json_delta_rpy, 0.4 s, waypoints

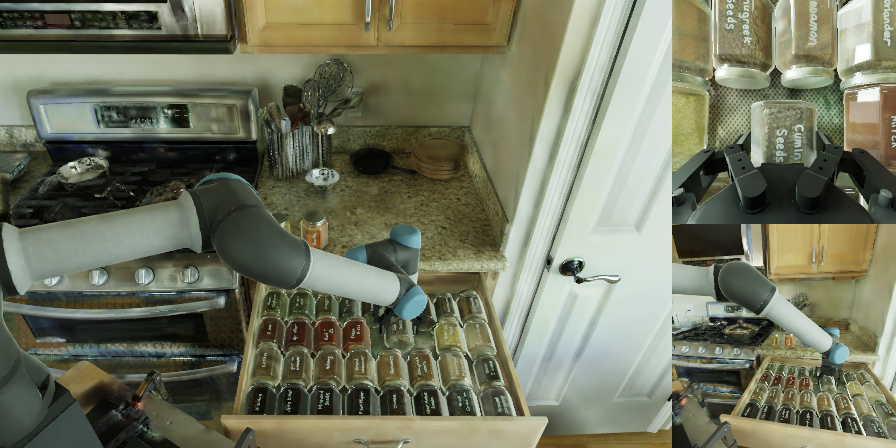R 730 -343 -112, -20 -11 -97, -50 86 1, 74. Camera -99 -640 917, 68 40 -61, 51 -86 0

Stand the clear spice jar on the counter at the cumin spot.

{"arm": {"position": {"x": 6.5, "y": 4.6, "z": 133.7}, "rotation": {"roll": 1.8, "pitch": -5.4, "yaw": -1.1}, "grip": 0.39}}
